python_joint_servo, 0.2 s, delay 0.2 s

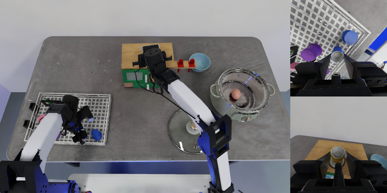R joints 33 124 115 -17 20 10, 565 -18 233, 88 15 -45, 17 -98 0, 44. L joints -2 85 57 -59 0 58, 251 297 66, 1 1 -100, -86 -51 -1, 44. Camera -4 8 915, 46 -1 -89, 0 -100 1
right.servo_j([0.584, 2.158, 2.007, -0.295, 0.349, 0.170])
right.gripper.move(0.044)
left.servo_j([-0.035, 1.489, 1.003, -1.037, -0.001, 1.009])
left.gripper.move(0.044)

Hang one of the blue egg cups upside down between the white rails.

right.servo_j([0.584, 2.160, 2.008, -0.293, 0.345, 0.170])
right.gripper.move(0.060)
left.servo_j([-0.034, 1.491, 1.004, -1.038, 0.000, 1.010])
left.gripper.move(0.000)
